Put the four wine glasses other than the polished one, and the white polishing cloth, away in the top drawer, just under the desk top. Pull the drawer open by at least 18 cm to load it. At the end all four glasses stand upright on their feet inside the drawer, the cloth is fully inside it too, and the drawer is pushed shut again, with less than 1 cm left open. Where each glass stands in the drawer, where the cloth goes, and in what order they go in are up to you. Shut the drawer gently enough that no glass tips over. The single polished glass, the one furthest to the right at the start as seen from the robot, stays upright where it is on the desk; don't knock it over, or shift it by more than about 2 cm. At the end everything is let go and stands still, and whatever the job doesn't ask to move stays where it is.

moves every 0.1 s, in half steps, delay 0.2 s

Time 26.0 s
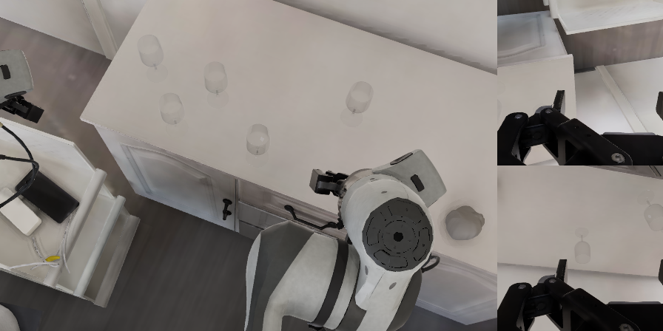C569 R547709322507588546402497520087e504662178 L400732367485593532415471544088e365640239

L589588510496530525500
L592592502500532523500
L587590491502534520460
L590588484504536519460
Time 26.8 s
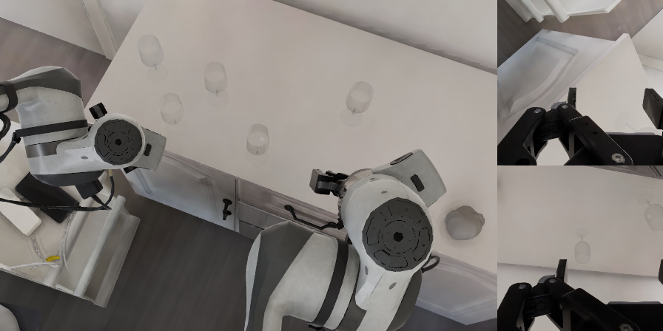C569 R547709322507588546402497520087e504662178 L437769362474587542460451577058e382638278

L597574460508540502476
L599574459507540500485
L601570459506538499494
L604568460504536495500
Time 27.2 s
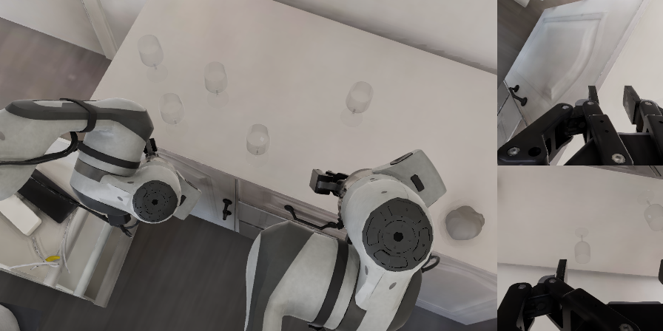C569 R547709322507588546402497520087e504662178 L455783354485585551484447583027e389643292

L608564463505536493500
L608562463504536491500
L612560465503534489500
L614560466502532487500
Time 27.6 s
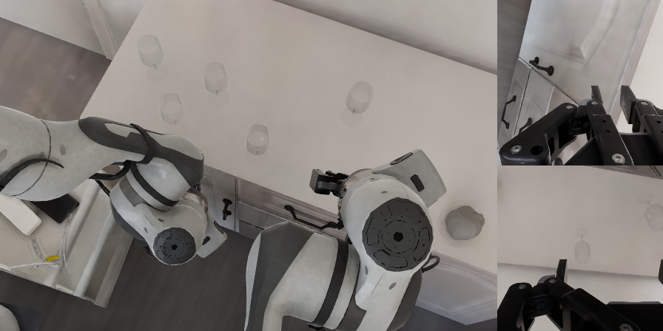C569 R547709322507588546402497520087e504662178 L479798344505583556508444583024e401655305

L617560471500532484500
L621558473496530481500
L620554479495530480500
L623552481495530480500
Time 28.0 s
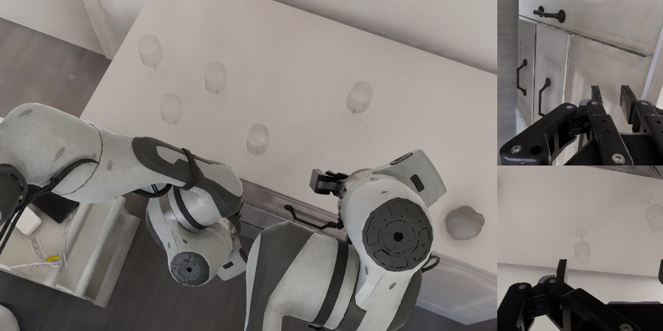C569 R547709322507588546402497520087e504662178 L500809337523582553520443580024e411667312

L613548483497528479500
L603544486495524480500
L569528492496518486500
L548516495498512492500
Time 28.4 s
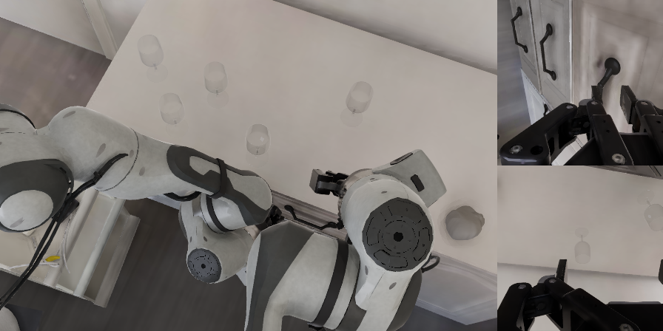C569 R547709322507588546402497520087e504662178 L526820333547578542528442576024e420684318

L521504497500504496500
L510500494
hold
hold
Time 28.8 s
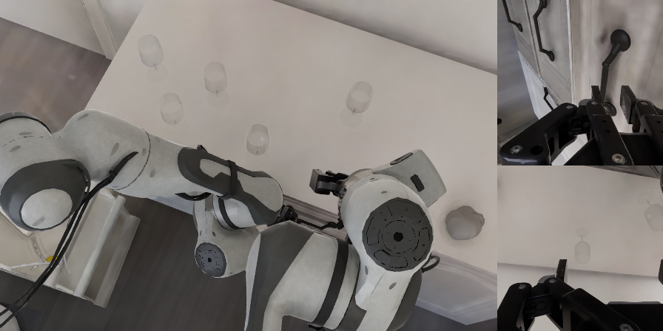C569 R547709322507588546402497520087e504662178 L532822332552576539530441576024e422691320

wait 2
L512518509
L524536518
L533546520
L531540517
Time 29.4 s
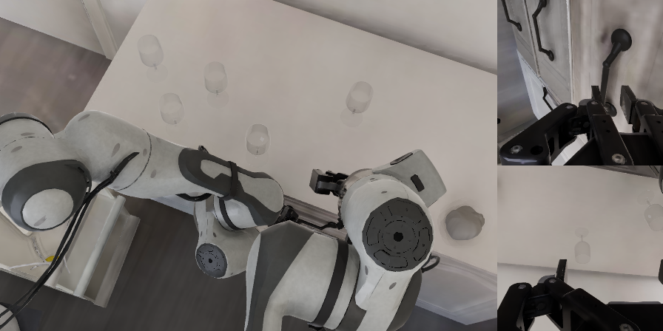C569 R547709322507588546402497520087e504662178 L533824333552576539529441575024e423693320

L525526515
L521524513
L510518506500502500476
L505508501500502500476
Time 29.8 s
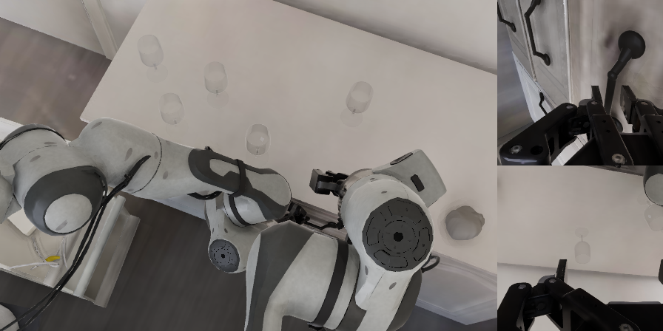C569 R547709322507588546402497520087e504662178 L538832337552576539529441575024e426703320

L503498501500502500478
L501500497498500501488
L494500478498500501491
L487502461498500501491
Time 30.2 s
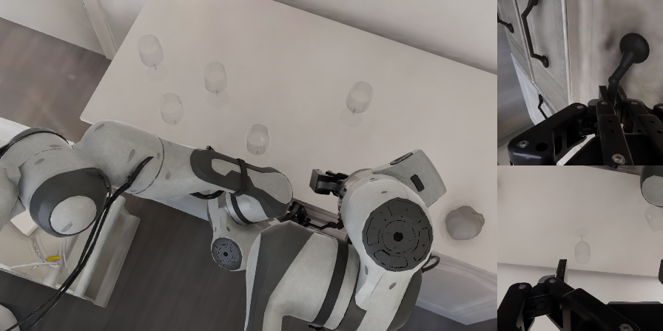C569 R547709322507588546402497520087e504662178 L539832338552576539529441575010e426704320

L475502433500502500491
L469500416
L464500407
L465500409
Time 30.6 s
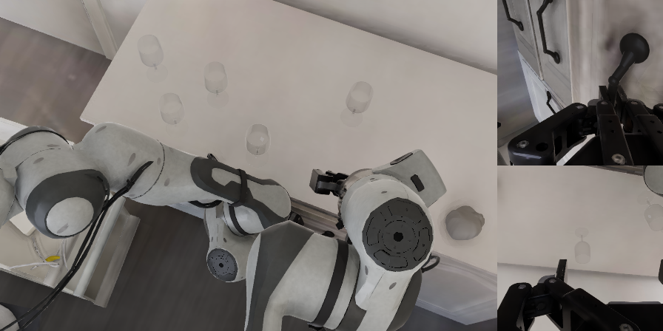C569 R547709322507588546402497520087e504662178 L536832330552576539530441575010e427702319

L468500414
L470500420
L477500441
L486500460
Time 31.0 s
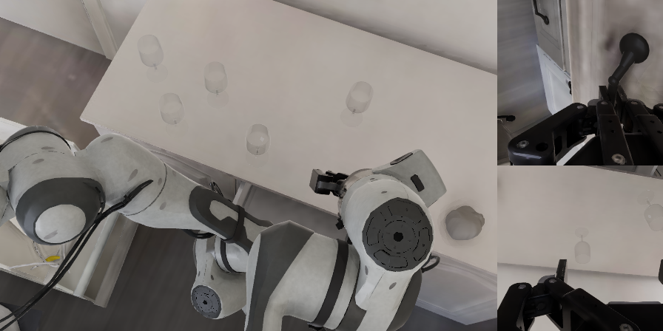C569 R547709322507588546402497520087e504662178 L528832311552576539530441575010e428695315

L496500486500500500515
L500500496500500500515
L501500497500500500515
L500500500500500500508
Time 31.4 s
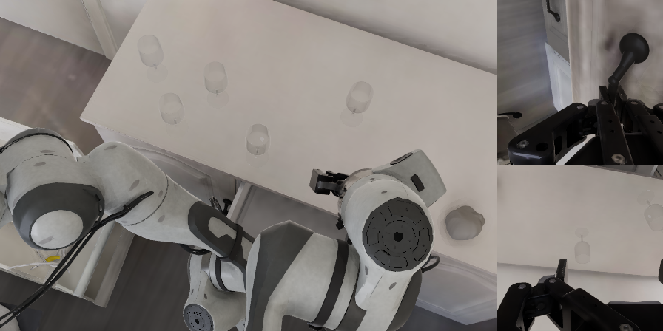C569 R547709322507588546402497520087e504662178 L527832306552576539530441575017e429694314

R493510508497500499500 L489482493
R487518514496498500500 L478466485
R472538535491496501500 L475432485496498505500
R464550549488494503500 L483412491491498508500
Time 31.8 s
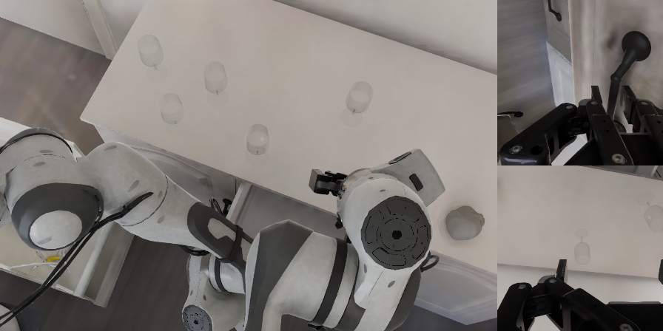C569 R546711323507589544402498519087e506659181 L525830304552576538530441575025e427689313

R451568566482494501500 L491386501485498514500
R447574572482494501500 L488376507481498516500
R442578575482494501500 L465406520475496524540
R444578574480492502500 L445442532468496528540
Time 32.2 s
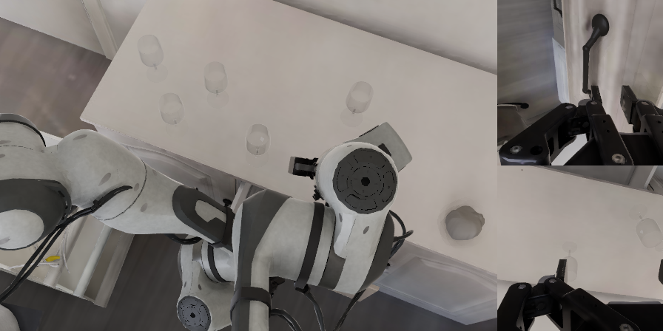C569 R538723332504593535401499515087e510649193 L523811303547582533532449580025e421676311

R444578574479492500500 L424486544463496531540
R445578576479492500500 L424494549462496529540
R444578574480492502500 L439496534472498523540
R446576573480494502500 L462496518480500517534
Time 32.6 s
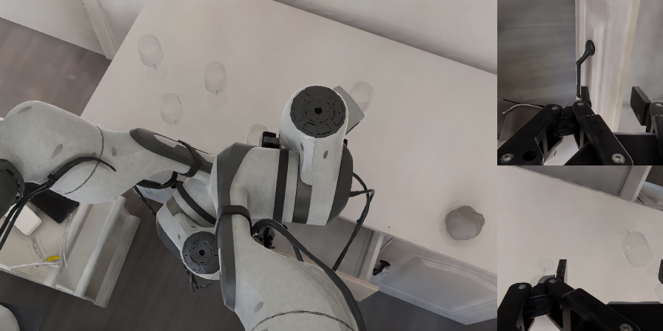C569 R524742349502598519400500508087e514637225 L509801312527596511535479591053e408666314

R446572573482494501500 L488498503492500510525
R447572568481492499500 L499500498498500504517
R460556554484494500500 L504498500502500499508
R471540542488498500500
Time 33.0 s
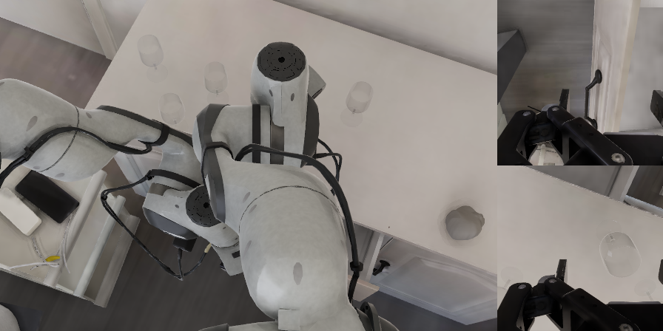C569 R512759363500600506400500502087e516637252 L504800315519598503536490593087e401666319

R485518522
R490508511497498499500
R498502504
hold
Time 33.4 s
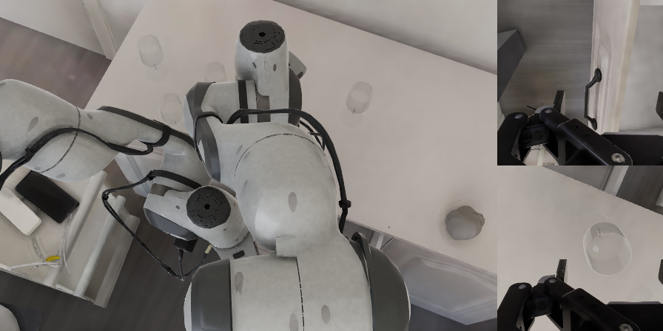C569 R508765368500600500400500501087e516640265 L505800315520598503536490593088e401666319

hold
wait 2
L499520498
L499540498
L502562496
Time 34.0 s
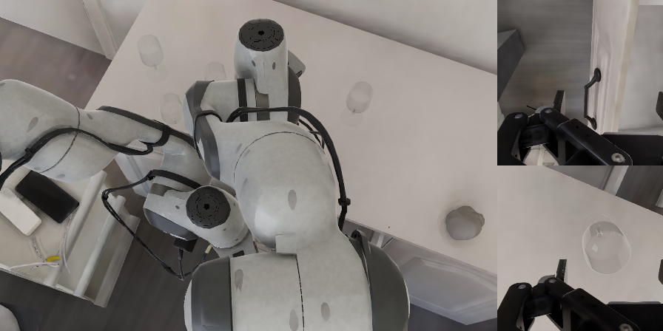C569 R508765369500600500400500500087e516640265 L504801315520598504536489593088e402667319

L506568499
L505548497
L502528492
L497508488
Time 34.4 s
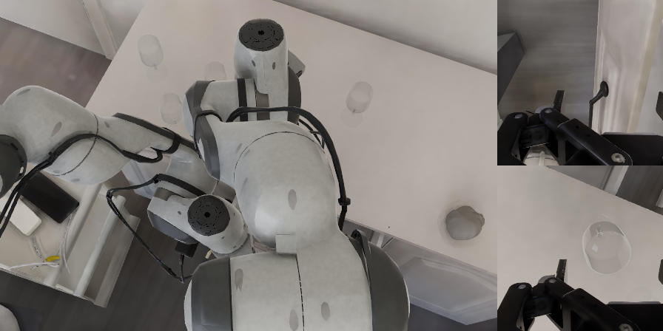C569 R508765369500600500400500500087e516640265 L504813314520598503537490593088e407672321

L494506485
L490502478
L490500476
L480502449
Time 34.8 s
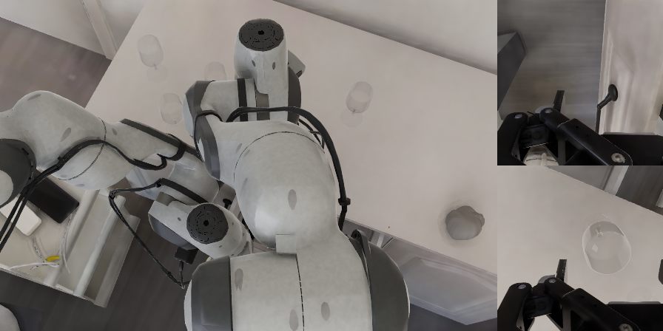C569 R508765369500600500400500500087e516640265 L503815311520598504536489592088e409673320

L471502431
L466502418
L466502418
L476502442
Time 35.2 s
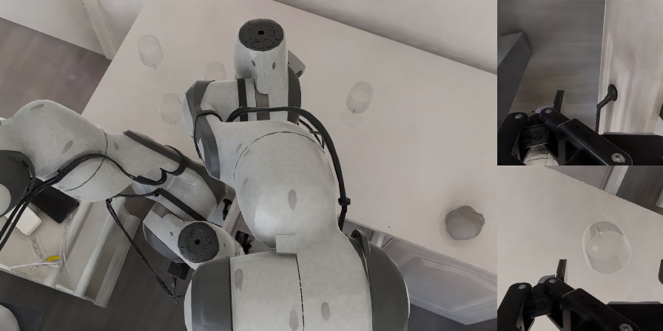C569 R508765369500600500400500500087e516640265 L498815299520598504536489592088e411669315

L483502459
L495478487
L500456500
L493428516498498501500
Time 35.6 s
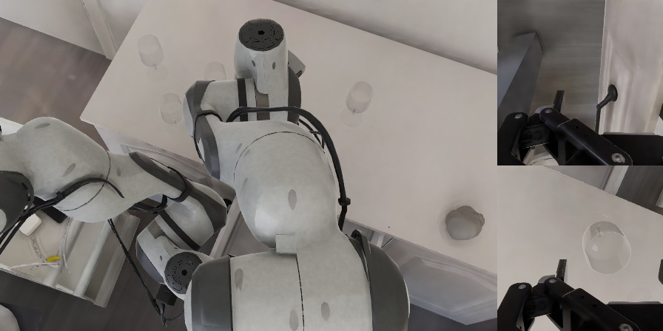C569 R508765369500600500400500500087e516640265 L495814291520598504536489593088e412666310

L479422524498494504500
L458434543496476505500
L444446558494458506500
L434450569492452507500
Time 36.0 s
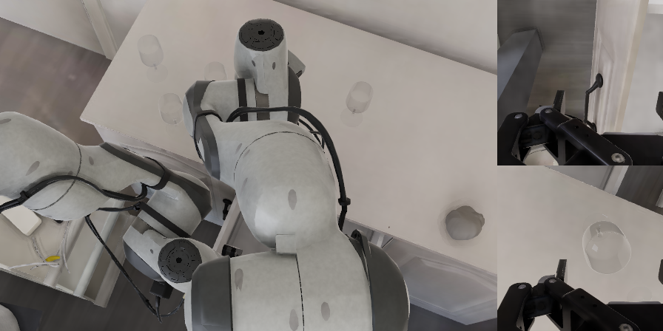C569 R508765369500600500400500500087e516640265 L492799296519598504528491596088e401655306

L429446574492450507500
L428446579493450508500
L430446575492452507500
L431446573492452507500
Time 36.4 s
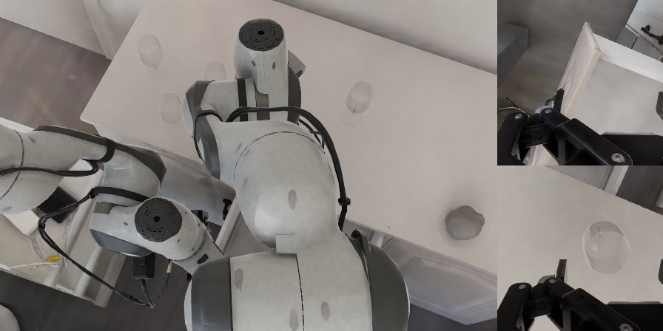C569 R508765369500600500400500500087e516640265 L480790311514599506494495600088e390646299

L429446576492452507500
L435450568492456507500
L462468538494474506500
L461466541494470506500
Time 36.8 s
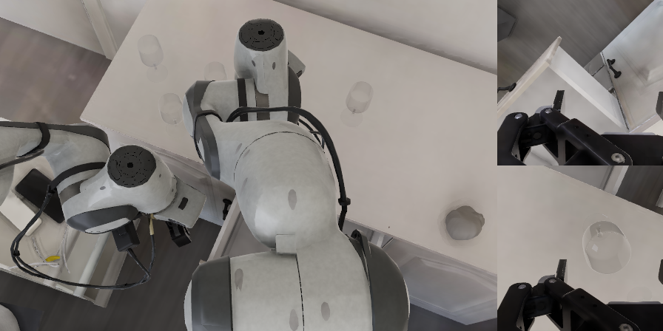C569 R508765369500600500400500500087e516640265 L464778330507600505455499589088e384639281

L451458559493458504500
L434446581493454504500
L452460553493464504500
L467472538492474502500
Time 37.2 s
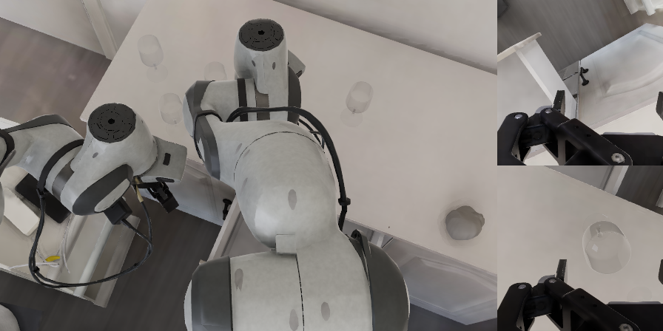C569 R508765369500600500400500500087e516640265 L454771340502600503434499576088e388638267

L482484520497486502500
L492490510498494501500
hold
hold
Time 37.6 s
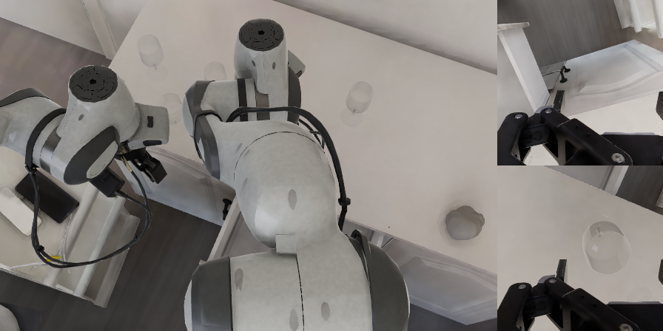C569 R508765369500600500400500500087e516640265 L448765348500600501422500563088e388638265

hold
hold
hold
hold
hold
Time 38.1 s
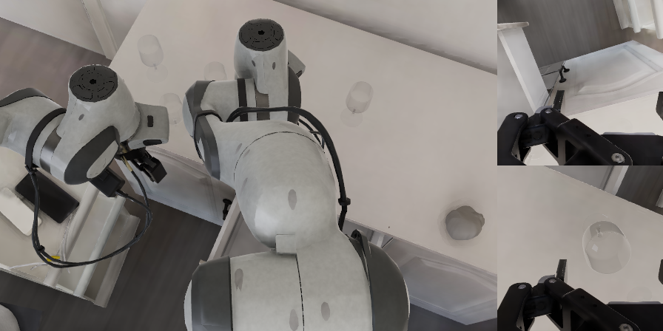C569 R508765369500600500400500500087e516640265 L448765348500600500422500563088e388638266

R499522498 L506502518
R500544496 L511500535
R499564498 L517502557498498501500
R501538502 L517500553
R501536502 L526498573
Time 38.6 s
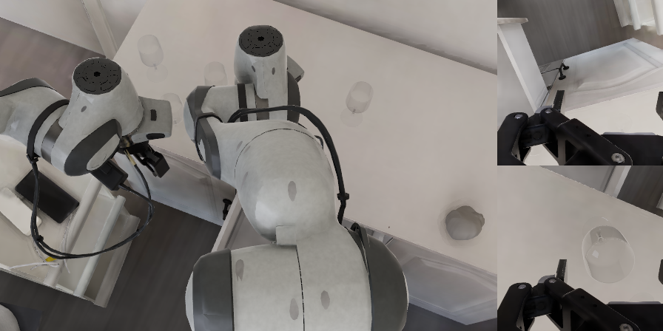C569 R508773368500600499400500500087e516642269 L449765354500600500422500563088e383639278

R503534501 L530498598501498502500
R500550500 L542500619502496503500
R501528502500502500460 L534500610
R500504500500502500460 L528498592
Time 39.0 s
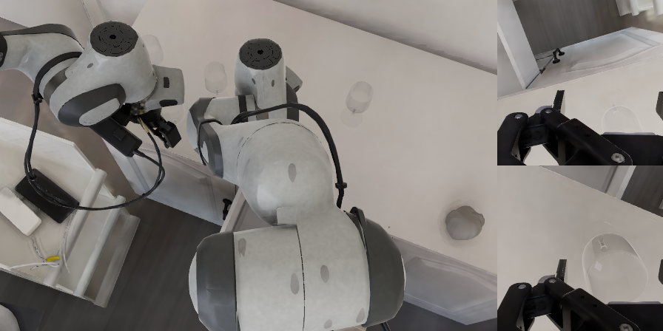C569 R508781368500600499400500500087e517644273 L456765373501600499421501561088e372646304

R501492502502500499460 L520496558
R501498497500500500460 L514498536501498502500
R501502497500500500460 L505502513
R500500500500500500460 L501500506
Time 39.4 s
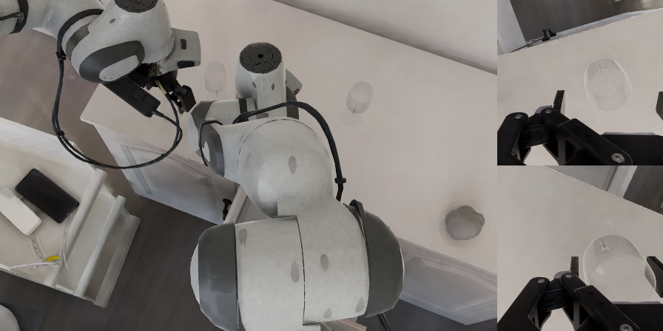C569 R508781368500600500400500501062e517645275 L460765386500600499421500561088e373653316

R501480497500500500460
R502460496500500500460
R526442469500502500460
R546442443500504500490
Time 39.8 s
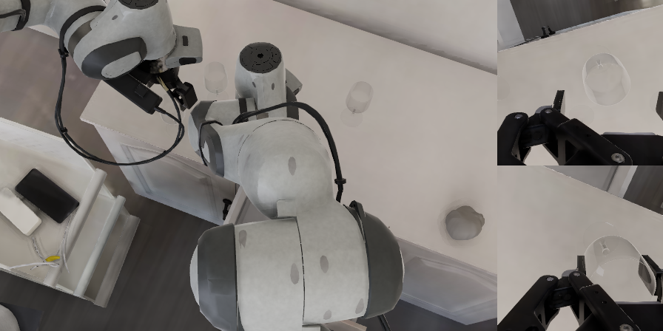C569 R509778368500600500400500501055e517643271 L460765387500600500420500561088e374654317

R570474413500508500490
R576498405501508502490
R579514401501508502490
R581508404503508501490
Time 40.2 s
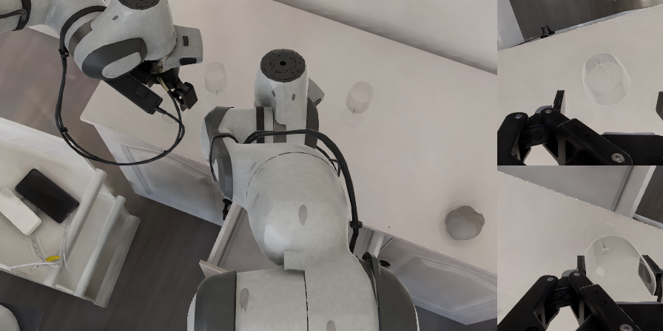C569 R521772353500600499400500506055e517638256 L460765387500600500420500561088e374654317

R578504404502508499490
R579504405502508499490
R581512404500508500490
R579516405500508500490
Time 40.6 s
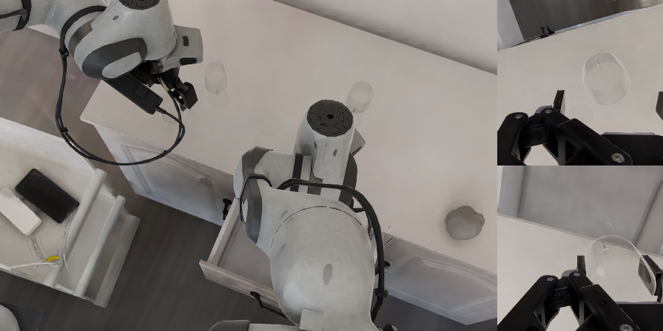C569 R538773333500600499401500513055e518636243 L460765387500600500420500561088e374654317

R572520416502506499490
R563520426502504499490
R542516450
R530512468502502499490
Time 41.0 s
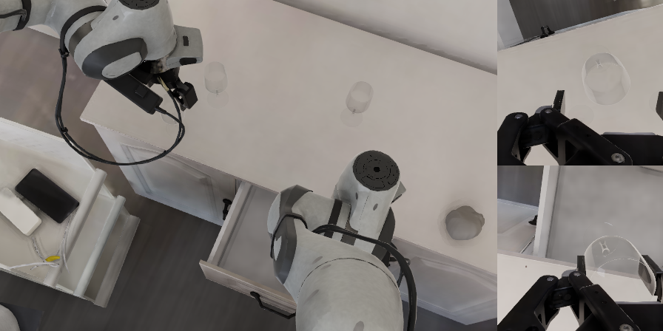C569 R553777315499600499402499518055e519635234 L460765387500600500420500561088e374654317

R513504490
R504500495
hold
hold
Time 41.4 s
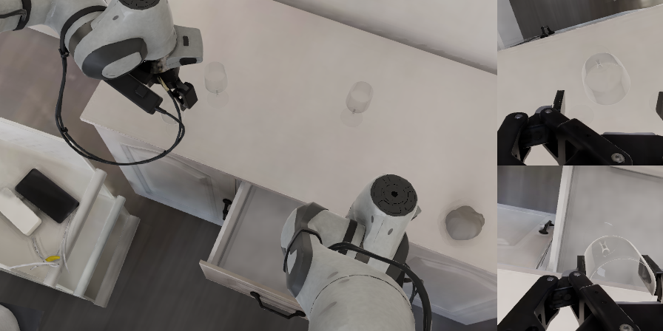C569 R556779311500600500402500519055e519635232 L460765387500600500420500561088e374654317

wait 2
R500518500 L499522498
R500538500 L496544498
R501572502 L499566498
R502588503 L500568500
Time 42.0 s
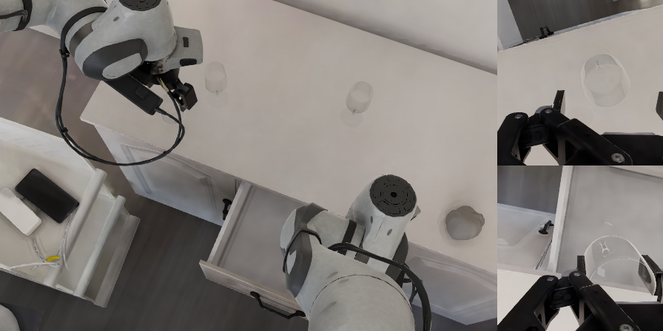C569 R556782310500600500402500519055e521636237 L460769387499600500420500561088e374656319

R502598503 L501554502
R503596505 L502544499
R503594505 L500520500502500499460
R503594505 L500506500499500498460
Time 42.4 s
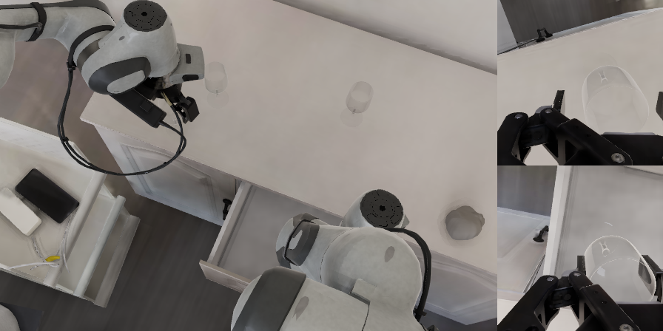C569 R556798310500600500402500519055e527639256 L460780387499600499420500561088e375659323

R505592504 L498496501500500500460
R505588504 L498498501500500500460
R502566503 L499500498500500500460
R500546504 L500500500500500500460
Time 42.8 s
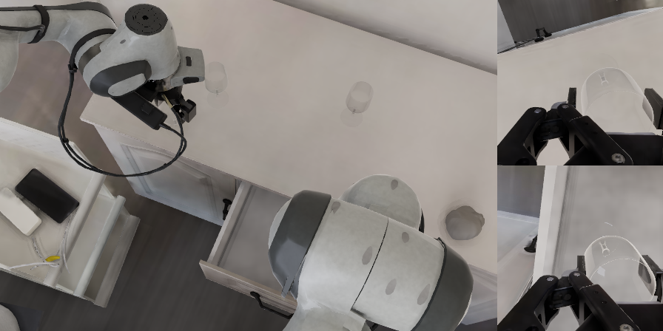C569 R556820310500600500402500519055e538651280 L460782387499600500420500560058e376660324

R502526503 L501478497500500500460
R501520502 L502458496500500500460
R501514502 L521442472500498500460
R501510502 L537442448
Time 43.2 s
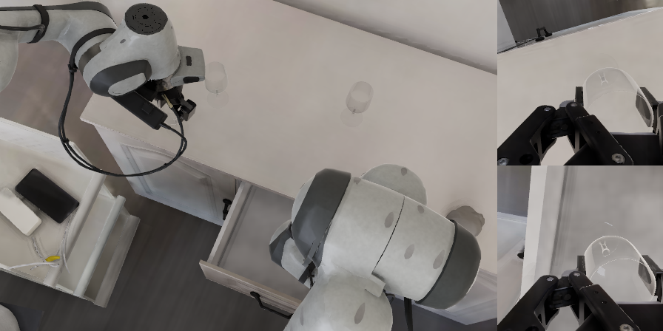C569 R556827310500600500402500519055e543658287 L460779387500600500420500560055e377659322

R503506501500500500515 L556474426500496500490
R502504499500500500515 L560496424500494500490
R502502499500500500515 L561512423499494498490
R503500501500500500510 L562510427500494500490
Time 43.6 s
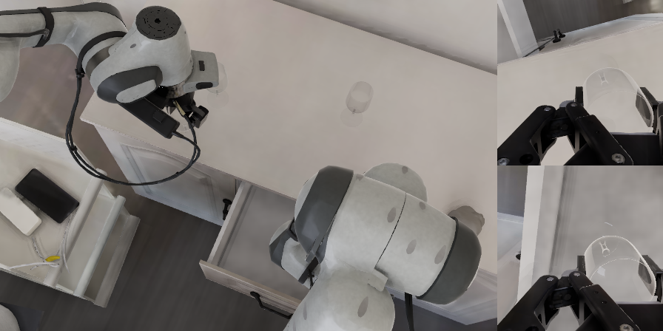C569 R556828310500600500402500519057e544660288 L469771376500600500419500559055e379654316

R503480501 L560506428500494500490
R502460499 L563506426500494500490
R501422497 L562506427500494500490
R500398496 L560508428500494500490
